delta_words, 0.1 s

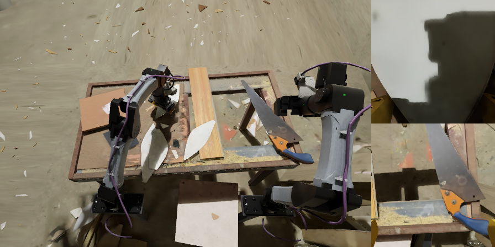R 368 620 408, -1 88 48, 100 1 1, 93. L -127 890 596, 7 100 3, 82 -4 -58, 72. Camera 922, -1 87 49, 100 1 0

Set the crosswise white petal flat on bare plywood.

R left 8 down 3 tipaway 0 L left 9 down 18 away 6 tipaway 1 ccw 3 tipleft 2 close 40
